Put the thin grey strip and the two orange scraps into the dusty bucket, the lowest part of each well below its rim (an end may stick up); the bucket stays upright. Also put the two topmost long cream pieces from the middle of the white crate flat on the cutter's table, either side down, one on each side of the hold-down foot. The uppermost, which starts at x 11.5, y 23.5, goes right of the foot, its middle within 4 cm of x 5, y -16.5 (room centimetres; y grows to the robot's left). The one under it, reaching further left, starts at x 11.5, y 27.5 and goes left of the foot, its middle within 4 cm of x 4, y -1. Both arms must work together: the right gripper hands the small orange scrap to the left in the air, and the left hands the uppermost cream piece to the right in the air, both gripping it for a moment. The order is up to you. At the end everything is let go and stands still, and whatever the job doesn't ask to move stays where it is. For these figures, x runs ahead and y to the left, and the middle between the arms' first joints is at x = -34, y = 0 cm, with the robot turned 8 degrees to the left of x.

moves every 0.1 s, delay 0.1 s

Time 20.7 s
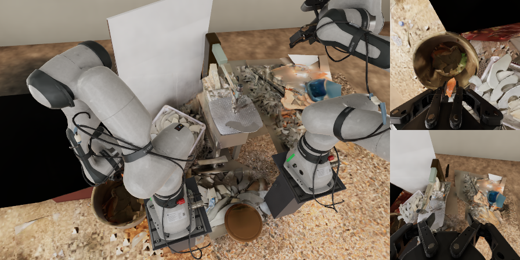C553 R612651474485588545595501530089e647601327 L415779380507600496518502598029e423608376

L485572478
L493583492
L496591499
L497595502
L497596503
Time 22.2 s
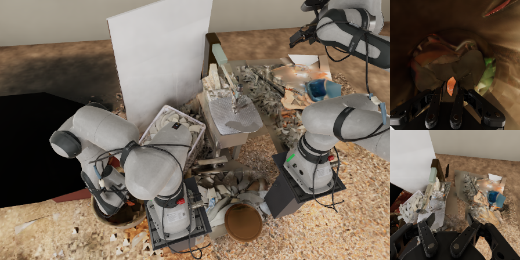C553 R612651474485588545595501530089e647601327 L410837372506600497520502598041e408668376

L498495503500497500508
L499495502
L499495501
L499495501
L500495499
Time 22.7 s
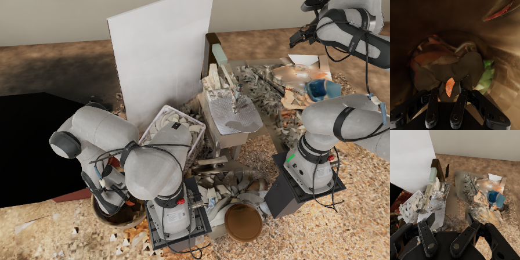C553 R612651474485588545595501530089e647601327 L409837373506600497518502598049e408667375

L502496498
L503497498
L503498498
L502499499
hold
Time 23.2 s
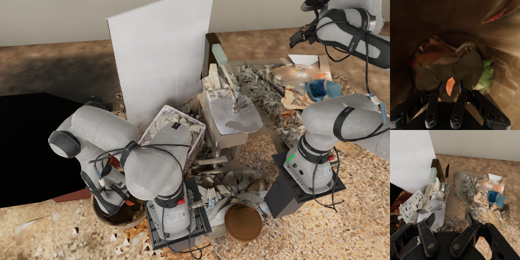C553 R612651474485588545595501530089e647601327 L409836372506600497518502598049e407666375

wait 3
L500494500
L500487500
L500466500
L500448500
L500426500
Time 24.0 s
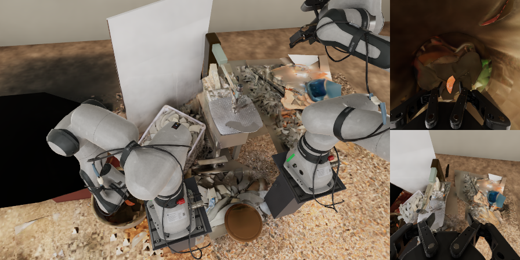C553 R612651474485588545595501530089e647601327 L410832373506600497518502598049e407661375

L501411499
L503402500
L505398500
L511404508
L516410518500499499500
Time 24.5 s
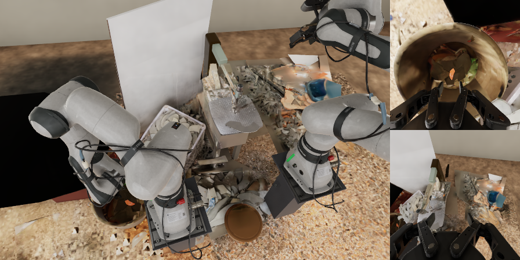C553 R612651474485588545595501530089e647601327 L409803374506600498518501598049e410634375

L524423535500498500509
L529434549499497501509
L534445563499496501513
L537453573499495502507
L537457577499495502512
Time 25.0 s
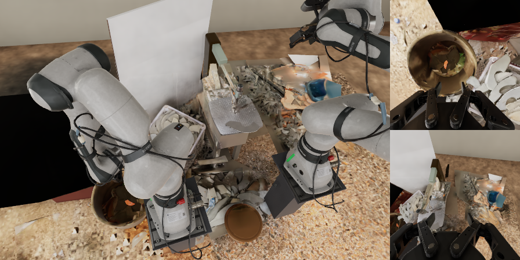C553 R612651474485588545595501530089e647601327 L418779388507600498517501599063e425608378

L536459578500494502507
R499505502 L535460577500494502511
R497509505498500499500 L534460577501493503506
R493522512496500499500 L536461572501493503510
R488534519494501498500 L539463569501493503505
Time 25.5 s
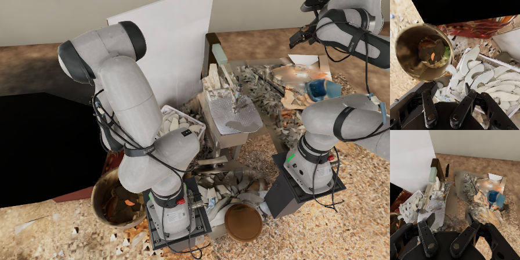C553 R611652474485588545595501530089e646600328 L435765415507600497513502599079e448595386

R482549527491501497500 L545465558501493503508
R478558533489501497500 L549467550501492503500
R476563537487502496500 L557469538501492503500
R475565539487502496500 L563470530501491503500
R475564541486502496500 L570471518501491503500
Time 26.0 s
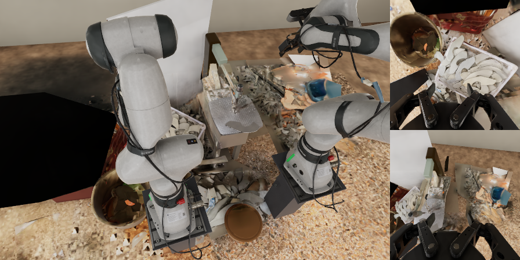C553 R607669482488592536595501530089e643587345 L456754432505600497508502600088e468587385

R474563542487502496500 L576472509502491503500
R473563543487502496500 L579472503502491502500
R473564543487503496500 L581471500502491502500
R473564543487503496500 L581471499502491502500
R473565543487503497500 L582471500503491503500
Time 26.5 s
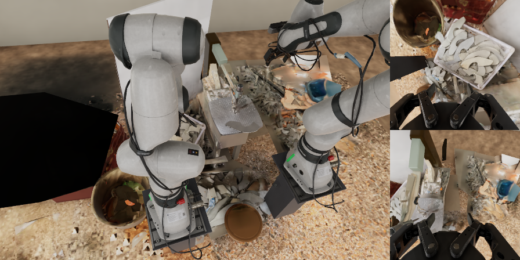C553 R599694494494598520596500529089e631574381 L491745432504600497499503600088e484581377

R472565544487503497500 L582471501503491503500
R472566544488502497500 L583471502503492503500
R471567541489502497500 L583472503503492502500
R469567538490502497500 L585472506503492502500
R467567533491501497500 L587476509503492502500
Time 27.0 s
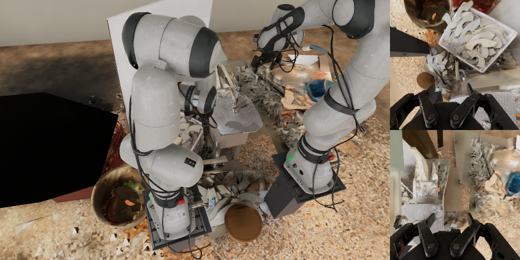C553 R592714505498600506596500527089e618577410 L520737428502600497492503600088e492578368

R465567529492501498500 L589480512503493502500
R462567523494502499500 L591490518503494502500
R460567519495503499500 L592500524503495502500
R461562515496503499500 L586512529502496502500
R463556513497503500500 L580520532502497502500
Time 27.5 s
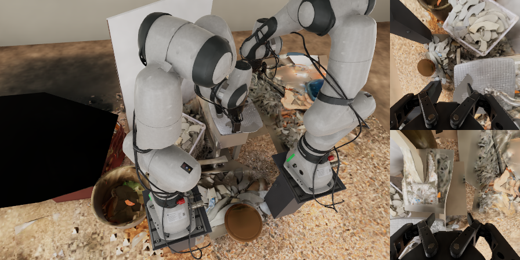C553 R581738512501600497596500527089e606590432 L552730427502600499487502599088e499579366

R471542512498502500500 L562522530501497502500
R478530511 L547520528502498502500
R486517509 L529514524502498502500
R490507507500503501500 L518509520502498502500
R492502505500503501500 L511505518503498502500
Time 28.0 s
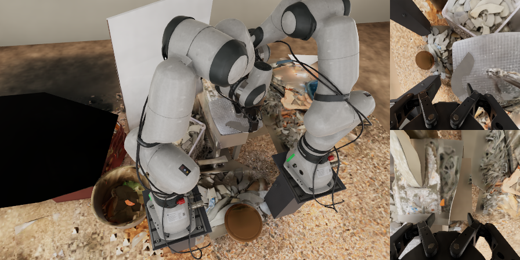C553 R573752514503600494596499528089e599601441 L569735431501600497486503599088e509586374

R493500504500503501500 L509503516503498501500
R494500502 L508502515503498501500
R494501501 L507502514503498501500
R495501500 L506503513503498501500
R496502500 L504503509
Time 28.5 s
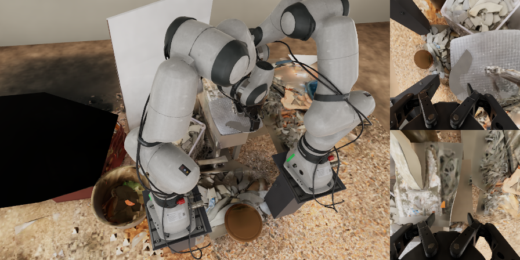C553 R572752515502600495597500526089e599601442 L571735434501600499485501599088e511587375

R498501499 L502503505
L501501502
hold
hold
hold
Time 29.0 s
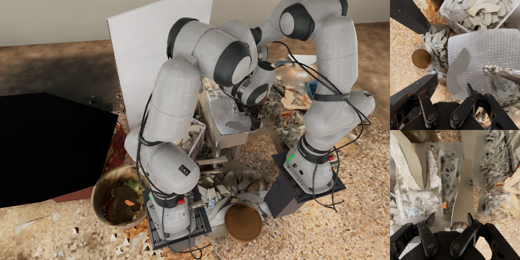C553 R571753515501600495597500525089e599602442 L572736435500600500484500599088e512588376

hold
hold
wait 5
R496504498502504500481 L499507499500500500482
R492508497503507501481 L499516499500500500482
R485516494505513501460 L498524499500500500477
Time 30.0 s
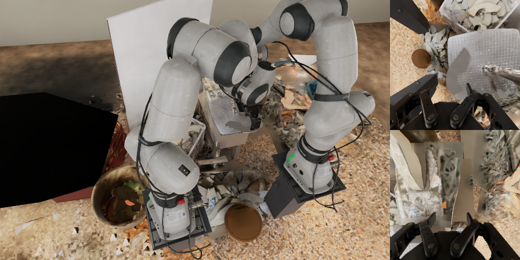C553 R571753515501600494597500523081e598602442 L572736436500600500484500599080e512589377

R481525493506516501465 L499531499500500500486
R486528494505512500474 L499530500500500500494
R494527496504507500484 L500527500
R501521501504504499494 L501520501
R505515504503502500500 L502515502
